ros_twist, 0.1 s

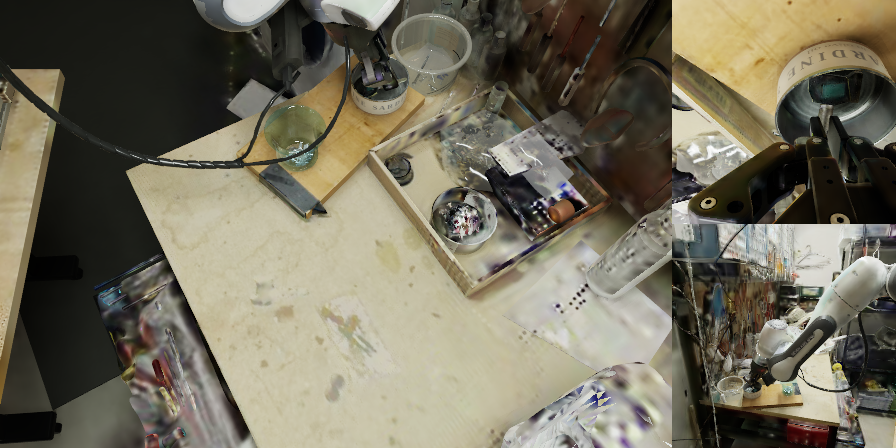R 705 103 59, 42 1 -91, 1 100 1, 10. Camera 583 -431 673, 4 45 -89, 100 -7 1

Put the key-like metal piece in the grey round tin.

twist: {linear: {x: -0.007, y: 0.001, z: -0.006}, angular: {x: 0.00, y: 0.00, z: 0.00}}
gripper: {position: 0.000}
